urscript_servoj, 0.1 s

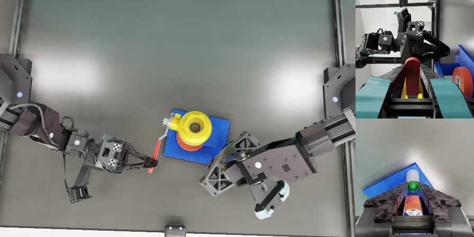R joints 27 17 19 -11 52 -104, -156 -106 48, 10 11 -99, -75 66 0, 14. L joints -29 21 52 -16 -73 97, -171 53 129, -24 -97 -1, 3 0 -100, 18. Camera -194 5 811, 18 -1 -98, 3 -100 1
servoj([0.4708, 0.2927, 0.3347, -0.1889, 0.9008, -1.8222]) # right
rq_move(196) # right
servoj([-0.4997, 0.3652, 0.9057, -0.2811, -1.2778, 1.6883]) # left
rq_move(181) # left

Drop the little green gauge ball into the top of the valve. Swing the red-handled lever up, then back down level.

servoj([0.4663, 0.2535, 0.3058, -0.1796, 0.9673, -1.8413]) # right
rq_move(222) # right
servoj([-0.5005, 0.3652, 0.9053, -0.2828, -1.2778, 1.6882]) # left
rq_move(228) # left
